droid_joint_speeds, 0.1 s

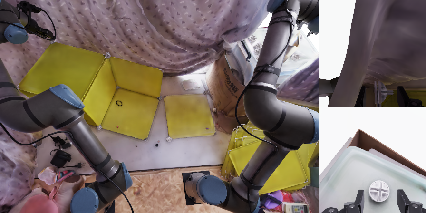R joints -113 -131 -25 -92 67 31, 660 -811 583, 17 -52 -84, -87 -48 12, 49. L joints -59 -139 -32 -81 71 48, 871 529 407, 42 -15 -89, -35 -94 0, 46. Camera 64 -7 1098, 41 -8 -91, -9 -99 5

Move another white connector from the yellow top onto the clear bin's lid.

[0.11, 0.43, -0.54, 0.45, 0.13, -0.42, 0.38, 0.00, 0.00, 0.00, 0.00, 0.00, 0.00, 0.47]
